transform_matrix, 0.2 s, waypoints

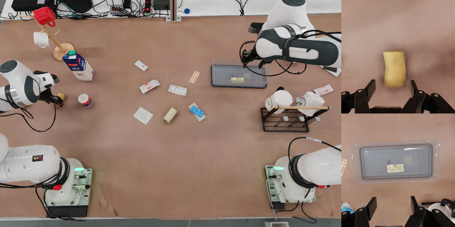R 466 -354 215, 0 0 -100, -7 -100 0, 68. L 365 661 30, -1 1 -100, -27 -96 -1, 71. Camera -85 18 1038, 36 1 -93, 0 -100 -2
right matrix: 0.998 -0.065 -0.001 0.466 -0.065 -0.998 0.001 -0.354 -0.001 -0.001 -1.000 0.215; gripper: 0.068
left matrix: 0.964 -0.266 -0.007 0.365 -0.266 -0.964 0.014 0.661 -0.010 -0.011 -1.000 0.030; gripper: 0.071

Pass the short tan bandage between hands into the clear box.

right matrix: 0.998 -0.063 -0.001 0.466 -0.063 -0.998 0.001 -0.354 -0.001 -0.001 -1.000 0.215
left matrix: 0.967 -0.255 -0.004 0.373 -0.255 -0.967 0.001 0.656 -0.004 0.000 -1.000 0.015; gripper: 0.070
